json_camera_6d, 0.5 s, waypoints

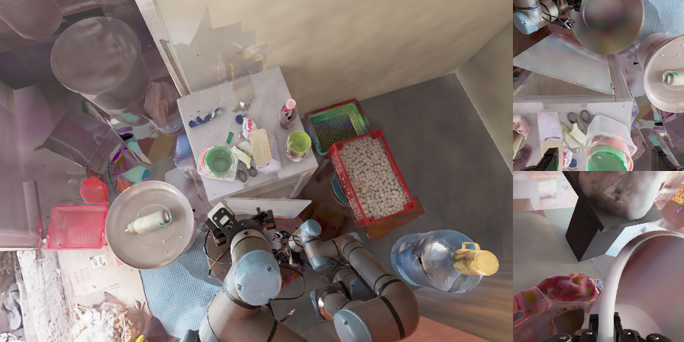R 92 432 1438, -44 65 62, -90 -32 -31, 15. L -40 118 794, -14 -20 97, -96 28 -8, 88. Camera 1705, 0 -26 -96
{"right": {"position": [0.092, 0.432, 1.438], "rotation": [0.000, 0.689, -0.725, -0.896, -0.321, -0.305], "gripper": 0.015}, "left": {"position": [-0.040, 0.118, 0.794], "rotation": [0.255, 0.938, 0.234, -0.956, 0.280, -0.082], "gripper": 0.088}}

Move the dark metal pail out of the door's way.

{"right": {"position": [0.094, 0.432, 1.426], "rotation": [0.001, 0.688, -0.725, -0.896, -0.321, -0.305], "gripper": 0.000}, "left": {"position": [-0.040, 0.118, 0.794], "rotation": [0.255, 0.938, 0.235, -0.956, 0.280, -0.082], "gripper": 0.088}}
